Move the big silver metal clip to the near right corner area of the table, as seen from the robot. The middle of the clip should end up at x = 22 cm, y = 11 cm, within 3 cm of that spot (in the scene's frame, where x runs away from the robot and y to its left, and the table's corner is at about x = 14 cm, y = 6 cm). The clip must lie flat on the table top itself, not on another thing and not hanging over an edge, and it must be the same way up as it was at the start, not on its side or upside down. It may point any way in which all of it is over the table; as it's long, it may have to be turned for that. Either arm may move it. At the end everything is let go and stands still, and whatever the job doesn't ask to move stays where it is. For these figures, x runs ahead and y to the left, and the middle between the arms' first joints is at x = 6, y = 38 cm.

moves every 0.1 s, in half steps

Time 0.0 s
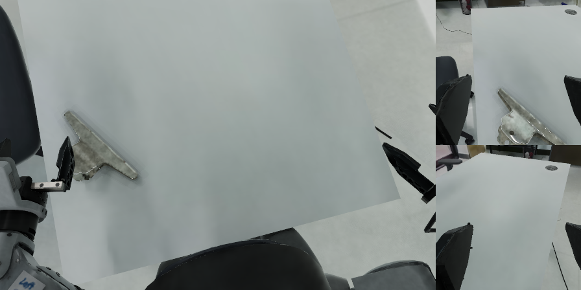C577 R567630284441528576579502561080e572639217 L443638283501531595600494501080e463649217

L500508500494506501500
L500518498486514502500
L502532498475524502500
L503540496469530503500
L503548496463536504500
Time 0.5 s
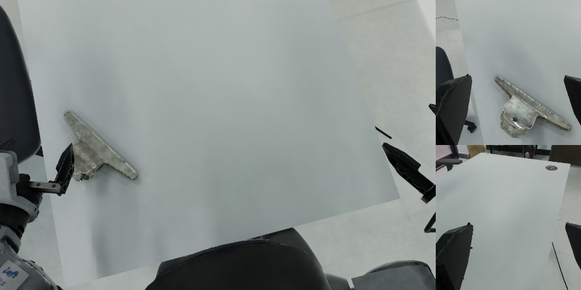C577 R567630284441528576579502561080e572639217 L443643283514545588599496486080e455645215

L503550494460538507500
L503550494460540509500
L503546494461540512500
L501544494463540516500
L499542494462538518500
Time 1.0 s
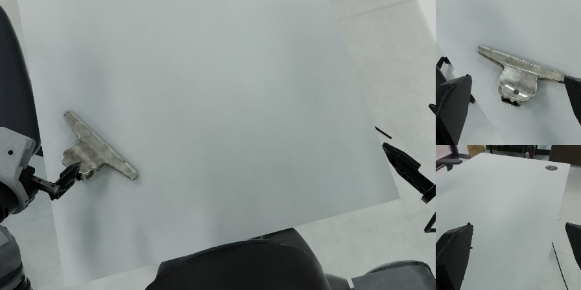C577 R567630284441528576579502561080e572639217 L444654281532572562590497457080e443636216

L499540492464538520500
L497538491466538523500
L495532493472534524500e472454522
L491526494476528522500e478456521
L495516495484518513500
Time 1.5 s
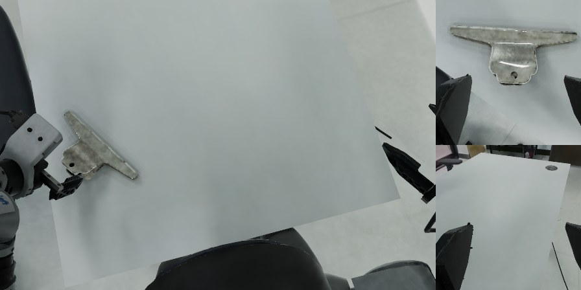C577 R567630284441528576579502561080e572639217 L444663278532589533575498434080e437627220

L496510499490512509500
L491498503499504506500
L487490506
L486486508506498503500
L486486508504496503500
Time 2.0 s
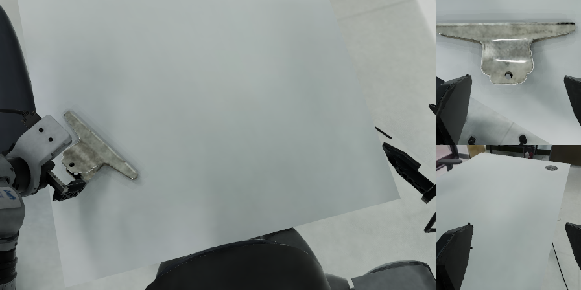C577 R567630284441528576579502561080e572639217 L445665278532591528572496431080e437626222

L486486508504496503500
L486486508504496503500
L488488508506496503500
L493490507
L495494505
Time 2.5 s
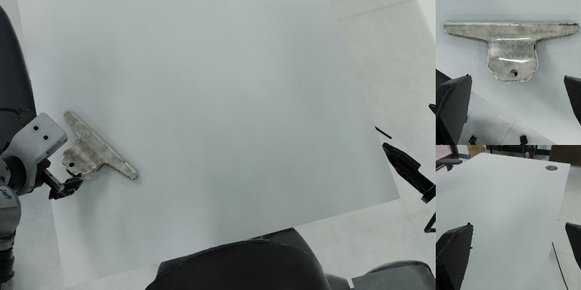C577 R567630284441528576579502561080e572639217 L444663278531590530573498432080e437626222

hold
hold
hold
L506524511
L511542518
L513552520
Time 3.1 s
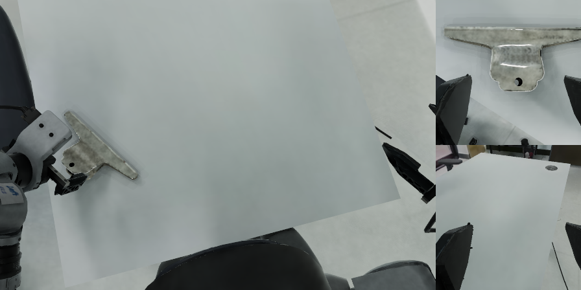C577 R567630284441528576579502561080e572639217 L445667281530590531574499432080e438627223

L506536511
L505532507
L507530505
L511530506
L510526504
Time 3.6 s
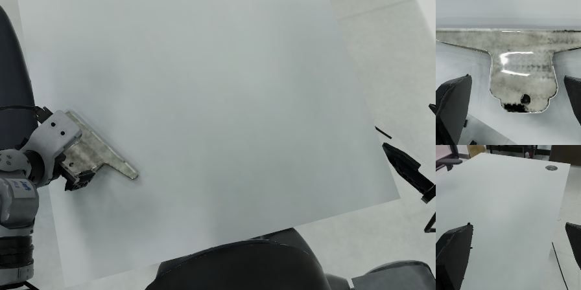C577 R567630284441528576579502561080e572639217 L446673283530590531574499433080e440630225

L508524503
L508522503
L510522502
L510520504
L510516504
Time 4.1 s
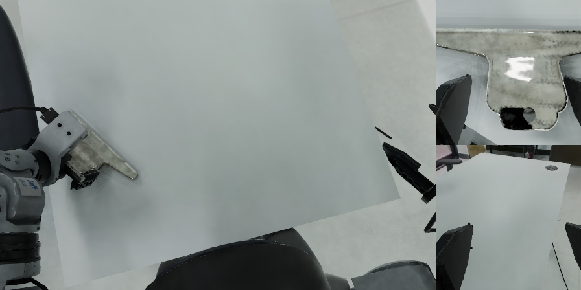C577 R567630284441528576579502561080e572639217 L446677284529590531574499433080e442632226

L508512499
L506506499
L508504499
L508504499
L506504499
L506504499
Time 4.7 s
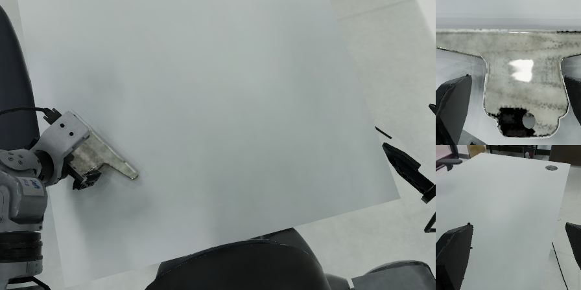C577 R567630284441528576579502561080e572639217 L447678284530591530574499432080e442632226

L504502501
hold
hold
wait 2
L500500500500498500460
L500500500500498500460
